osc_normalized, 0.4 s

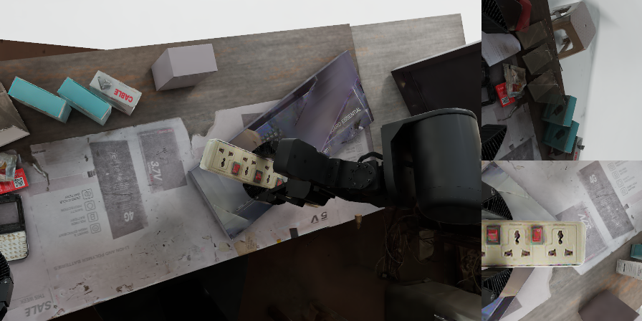R 265 -118 97, 14 35 -93, 87 -49 -5, 57. L 267 348 152, 79 -19 -58, -25 -97 -2, 105. Camera 332 126 732, -6 -33 -94, -20 -92 33

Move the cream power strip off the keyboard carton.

[0.013, 0.278, 0.017, -0.020, 0.070, -0.262, 0.69, 0.000, 0.000, 0.000, 0.000, 0.000, 0.000, -1.00]
